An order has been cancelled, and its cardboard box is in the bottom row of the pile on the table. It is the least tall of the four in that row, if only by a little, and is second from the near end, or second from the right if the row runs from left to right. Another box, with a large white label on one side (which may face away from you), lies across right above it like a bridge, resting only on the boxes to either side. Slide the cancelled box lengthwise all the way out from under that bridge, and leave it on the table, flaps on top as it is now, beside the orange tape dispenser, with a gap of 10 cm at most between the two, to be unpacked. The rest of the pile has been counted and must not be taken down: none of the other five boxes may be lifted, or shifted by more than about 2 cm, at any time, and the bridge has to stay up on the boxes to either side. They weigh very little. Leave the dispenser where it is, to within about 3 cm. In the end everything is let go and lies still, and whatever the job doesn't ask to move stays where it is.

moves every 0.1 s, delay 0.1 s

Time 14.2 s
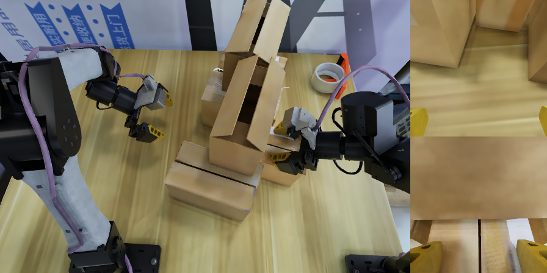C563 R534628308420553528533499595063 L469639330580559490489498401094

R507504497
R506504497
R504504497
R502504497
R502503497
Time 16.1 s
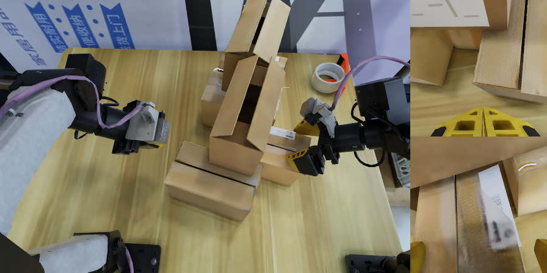C563 R547631309424563515542529586094 L474617303571570508487524404000

R492480509493494516500 L529486454515499515500
R488481511496494516500 L529491465513497513500
R485480512501494515500 L531493480513493510500
R485480514504495514500 L533490490514490507500
R486480516507496513500 L540487498516486503500
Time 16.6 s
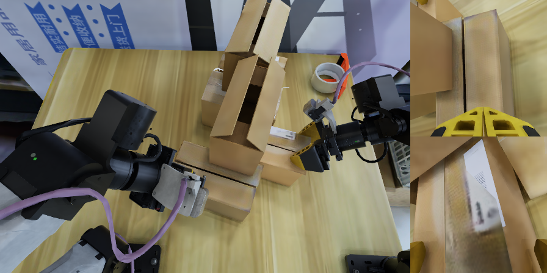C563 R549635308420559502540552576094 L489612279559580511467536413000

R487482517509496512500 L547483502518484499500
R488481518510496510500 L559482506522481496500
R488480518512496509500 L569480508525479493500
R488480518513496508500 L577480510530477489500
R488480518513497508500 L580480511532475486500
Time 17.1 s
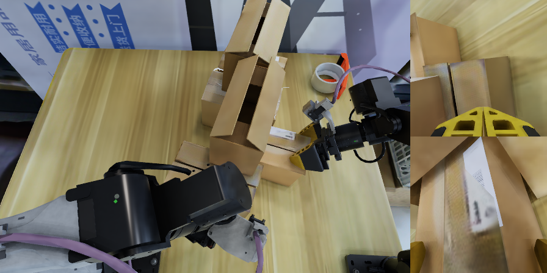C563 R548636308417556499538557573094 L508618269547585525460545420000

R489480518513497508500 L577486517536474483500
R489480518513497508500 L575491521538474481500
R490480517512497507500 L561499532539474481500
R491482514511497507500 L550504540539475482500
R493486510509497505500 L534499543535478482500
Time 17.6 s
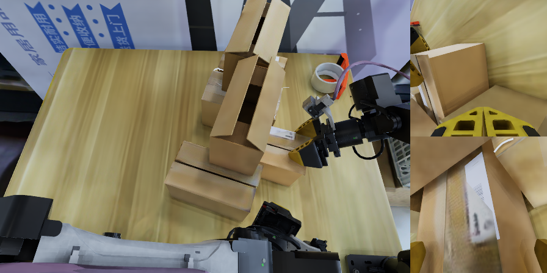C563 R547634311416554501536554576094 L532631271535569563469573438000

R495493504506498503500 L523496542531480483500
R497496502503499501500 L511491538526483484500
R498498500 L503491534522485487500
L499489527519488489500
L499488521516490490500
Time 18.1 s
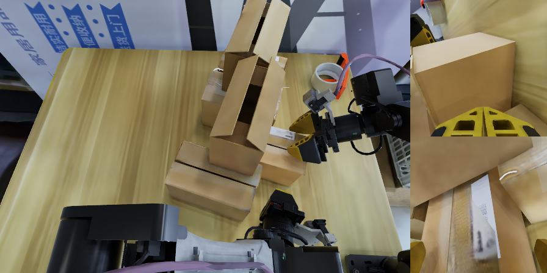C563 R546631313414550503532551580094 L537641283525546585481588458000

L501484515513492490500
L503482510510494491500
L504481506508495491500
L503482505507495492500
L503483505507495492500
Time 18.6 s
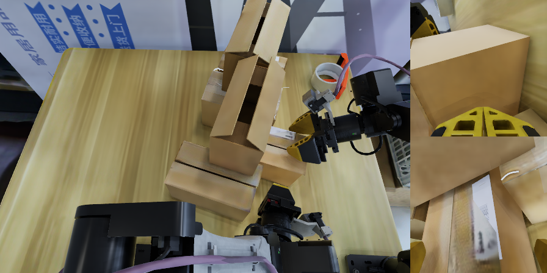C563 R545631312414550503532551580094 L536642287523540589484592463000

L503483505507496492500
L503485504506496493500
L502488503504497495500
L501492501502498497500
L502495500
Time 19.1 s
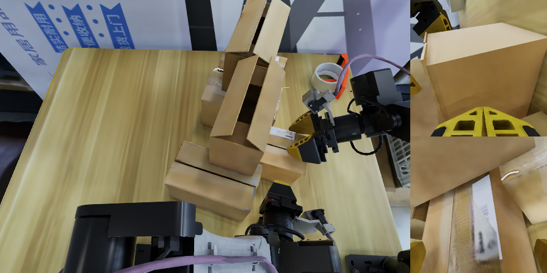C563 R545631312414550503532551580094 L537639288522534592489594468000

L502496500
L502498499
hold
hold
hold
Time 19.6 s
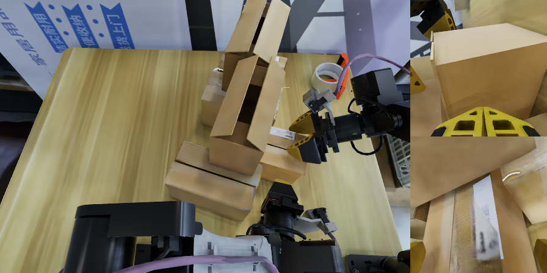C563 R545631312414550503532551580094 L537638288521533592492595468000

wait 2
R500502496500499500500 L501500503
R498503491500497500500 L503500507
R498504488500496500500 L504501511
R498506486500495500500 L506502514
R499507486500496500500 L507504514
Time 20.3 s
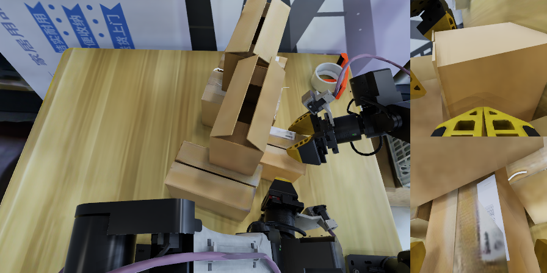C563 R545631311414551502531550581094 L537638290521532592492595469000

R498507485499496501500 L508505513
R499506488 L507507508
R499504491 L506507504
R503504491 L508507501
R506504489499499501500 L510507499
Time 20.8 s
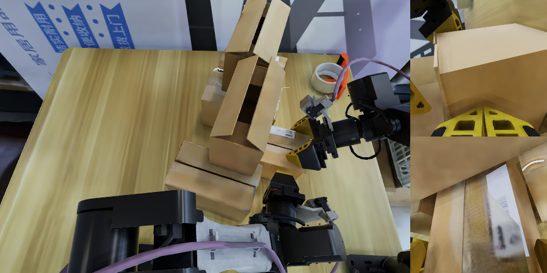C563 R544632309414551500529550582094 L538638293521532592492595469000

R511505487 L515507497
R515505485498500501500 L518507495
R518505483496500502500 L521507493
R520505481496500502500 L521507492
R521505479495500502500 L521508491
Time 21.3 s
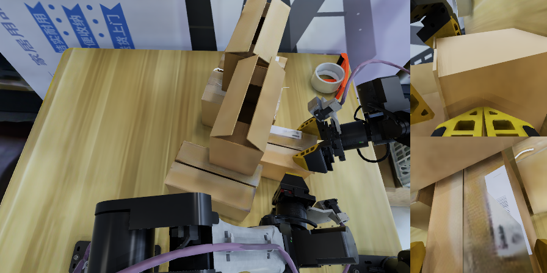C563 R549632308415552504531546583094 L544638292521532592493595469000

R522504478494500503500 L520508491
R522504477494500503500 L520508491
R522504478494500503500 L519508492
R522504478495500503500 L519508492
R522504478494500503500 L518508492501499503500
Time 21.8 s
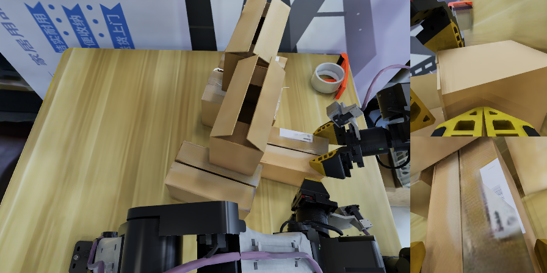C563 R558632305415553506534545582094 L555638289523533592494594467000

R520504478495500504500 L517508492501499503500
R519503478495500504500 L515508492501500503500
R516502479495499504500 L513508493501500503500
R514502479495499504500 L512508494501500504500
R511501481495499504500 L511508495501499504500
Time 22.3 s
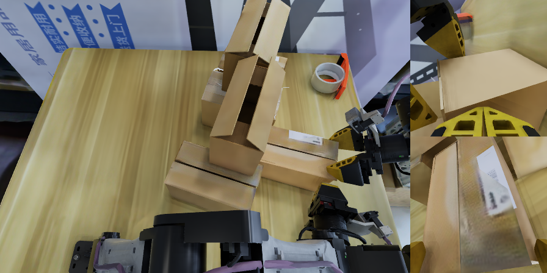C563 R567633302416553508536545582094 L563638286523533591494594467000

R509501483494500504500 L509508496501499503500
R505501487494500504500 L503508496501499503500
R502501490494499504500 L498507497501499503500
R500500494494499504500 L495506495502499503500
R501499498493500504500 L495505495502499503500
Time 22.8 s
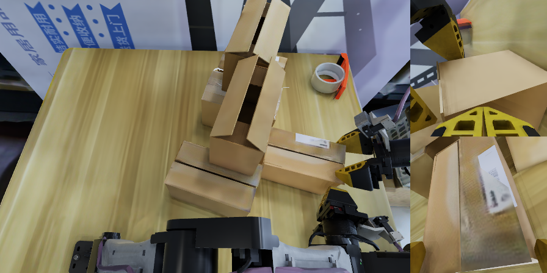C563 R570632300415553508536544582094 L566638284523534591493594467000

R501499498494501504500 L496505496502499503500
R501500498495501504500 L497505496
R501501497496501504500 L498505497
R500501498496501504500 L498506498
R500501498496501504500 L499506498
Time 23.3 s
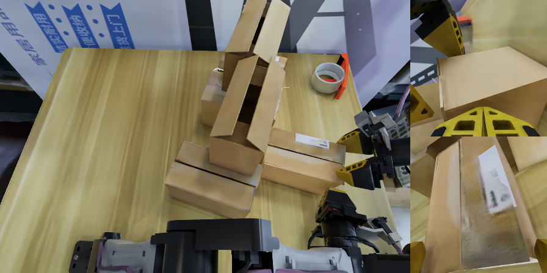C563 R570632300415553507535546582094 L565638284522533592493594468000

R500501498496501504500 L499506498
R500500498496501503500 L499506498
R499498499498500503500 L499505498
R499498499 L500502499
hold
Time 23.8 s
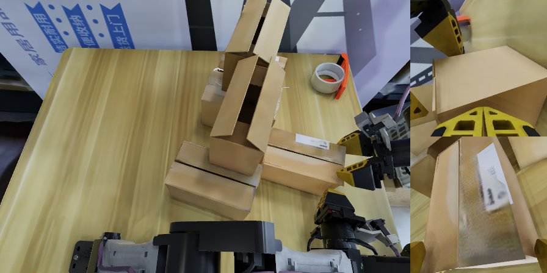C563 R571633299414551506534550580094 L565640283521533592491595469000

hold
hold
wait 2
R495498506 L493498499
R491497511 L485495498
R481496516 L473495501
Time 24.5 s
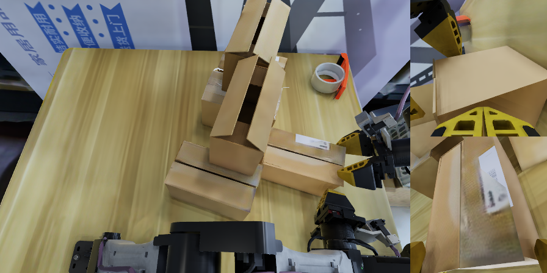C563 R570632300413550505534550579094 L565640283521532592491595469000

R471497518 L465490504
R468499517 L467482508499500495500
R470499517501503500500 L474478510499500492500
R478499512502504500500 L485482511499501493500
R484501506502504499500 L492488514499501495500
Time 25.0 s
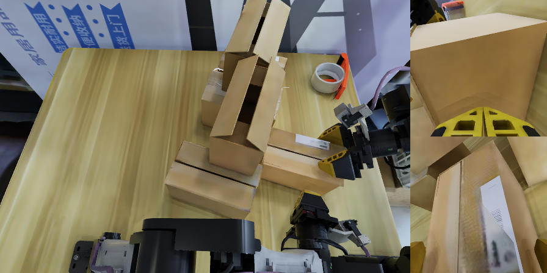C563 R560632304413550502532552579094 L552641283520533592487594469000

R490501501502503499500 L499491516499500496500
R493501497503502499500 L502491516499501496500
R495502495503502498500 L504491513498501496500
R496502493503501498500 L503493511498502497500
R496502495503501498500 L502493508498502497500
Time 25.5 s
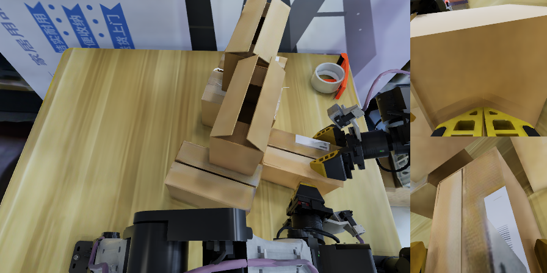C563 R557632304413549505534552578094 L551641288520531593489595470000

R497503495 L501493508498501497500
R500504494 L502493507498500497500
R503503492 L505493505497500497500
R507503490 L509493504498500497500
R511503489 L513494502498499496500
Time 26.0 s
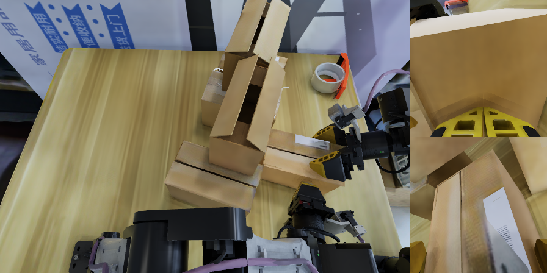C563 R557631304413549506534550579094 L552640288521532592488595470000

R515503486 L516496500498499497500
R516503484 L517500499498499498500
R517502483 L518500498
R518502483498498500500 L519500497499498499500
R519501489497497500500 L520499503
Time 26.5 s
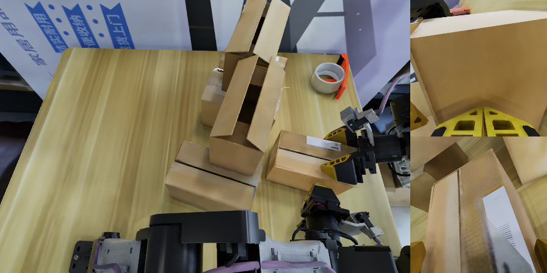C563 R564632302414550509536548580094 L560640286521532592490595469000

R518501494497497500500 L520499508
R517501502497497500500 L516500517
R516501509499497500500 L513500524500497500500
R514501517 L511501532499497501500
R513501522 L512501535
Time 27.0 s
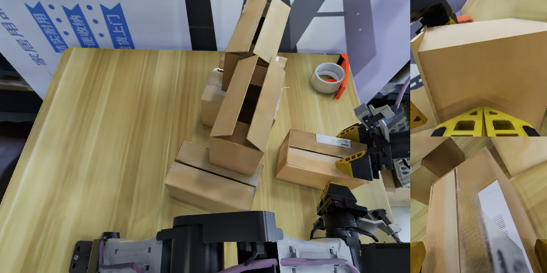C563 R572632305413550507536550579094 L568639289520532593492595469000

R512502525 L512501536499499501500
R512502526 L513502537499499500500
R512503527 L515502537
R512503528 L515502536
R512503528 L515501537498501500500
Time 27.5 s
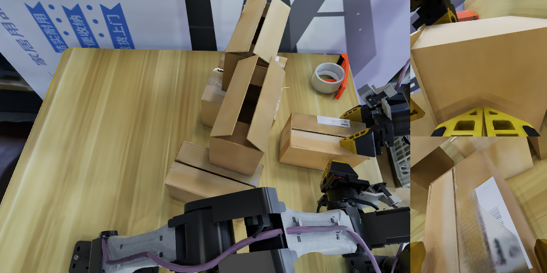C563 R577632319413549507534549580094 L572640302515531594493595470000

R512503527 L516500537
R511504525 L517500536498501499500
R511504523497499498500 L515501535
R509504519497499498500 L514502531
R509505516496499498500 L512502528498502500500
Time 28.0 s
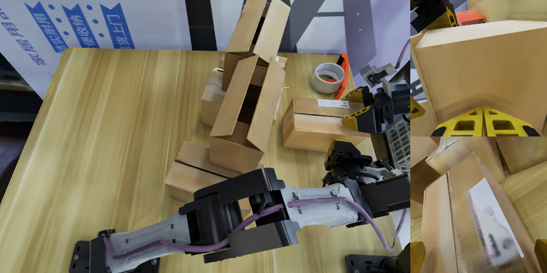C563 R581632332413549508534548581094 L576640315513531594494595469000

R507505510496499498500 L510502523
R506506507496499498500 L509501519
R504506502496499498500 L505502512
R503506500496499498500 L504502508
R503506501496499498500 L501502502
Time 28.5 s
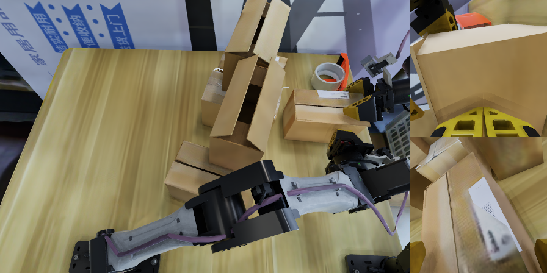C563 R583632338413548507534549581094 L579640321512531594494595469000

R504505503497499498500 L500501499
R505503506497499498500 L498499495
R505502506497500498500 L497497491
R504503503497500498500 L497496492
R503504498497499498500 L499491495
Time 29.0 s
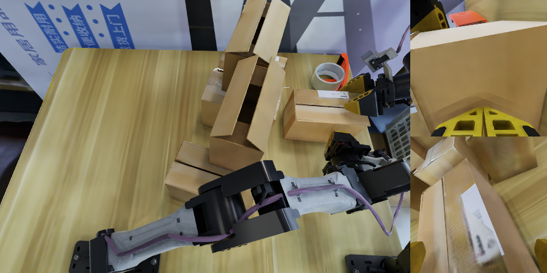C563 R584631342413548507534549581094 L578642321511533594492594468000

R502506497497499498500 L501486497499501496500
R502507497497499498500 L501486498499501496500
R502507497497500498500 L501486499499501496500
R502507497497500498500 L501485499500501496500
R502506498498500498500 L501485499500501496500
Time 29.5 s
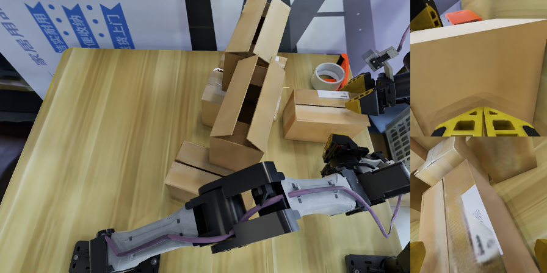C563 R585630342413548507533549580094 L577643320511533594491594468000

R501506498498500498500 L502486499500501497500
R501505498 L503489499500501497500
R500503498 L503495499
R500502499 L502500499
R500502499 L502501499
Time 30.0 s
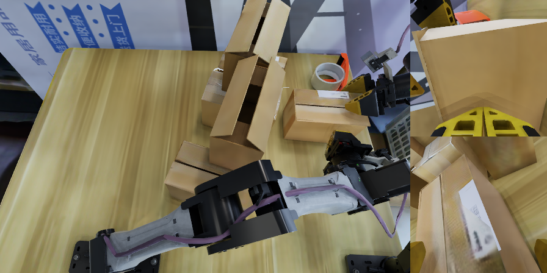C563 R585631341413550506534550580094 L577639320512533594493594468000

hold
hold
hold
hold
hold
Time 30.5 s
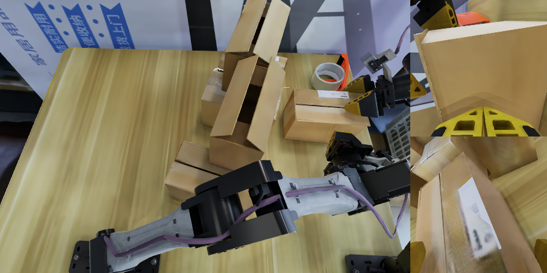C563 R585632341414550506534551579094 L578639319513533593494594468000

R501492502 L497499495
R502485503 L494497490
R504472503500502500500 L489492480500500500540
R506462504500504500500 L485484472500500500540
R508454499499510500500 L481476466501499499540
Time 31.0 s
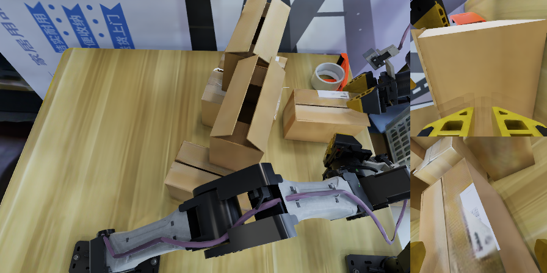C563 R586629342414550507535550579094 L576639315514534593493594467026

R509446496500516500500 L478471464501498500540
R510441491502521500500 L475472466502497501540
R510442490504525500500 L474475469502496502529
R509453494504523501500 L474482477502496504513
R509463498504521501500 L476487483502495505505
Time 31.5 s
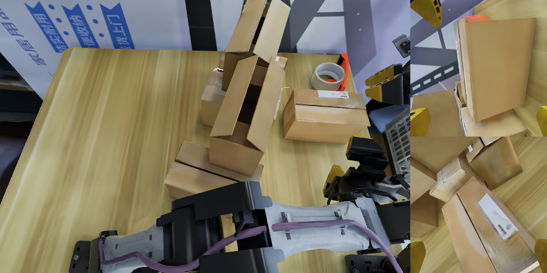C563 R590616338417552521550552570094 L573628301518534592497594466089

R506475504503514502500 L480495493502496506500
R503484506503508501500 L484499499502496505500
R501488506504504501500 L488500503502497504500
R500489504504502500500 L489499503502497504500
R500489502505501500500 L490498503502497504500
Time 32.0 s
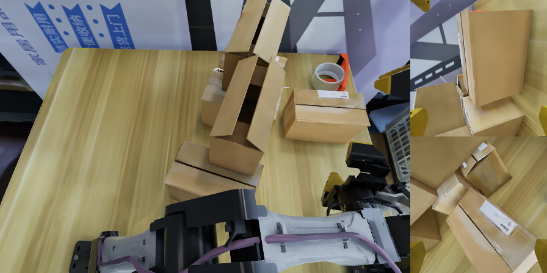C563 R592609337422552535561554558094 L569625296517534592496594466093

R499488502506500499500 L491498503502497504500
R499488501506500499500 L493497503502498503500
R499490501504499500500 L496497503
R499494500 L498497502
L499498501
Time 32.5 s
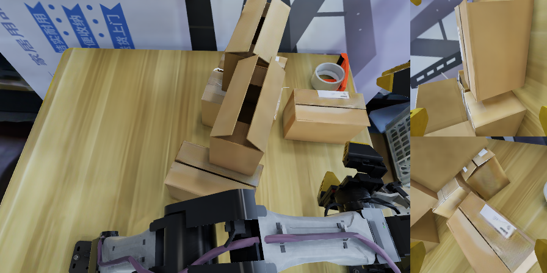C563 R592607338423551537562550560094 L567625296514533593494594467093

hold
hold
hold
hold
hold
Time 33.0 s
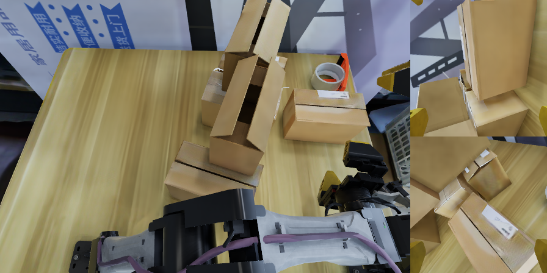C563 R592606337422550537561550561094 L567624297514533593494594468094

R500502501
R501503501
R501504501
R501503501
R500502501
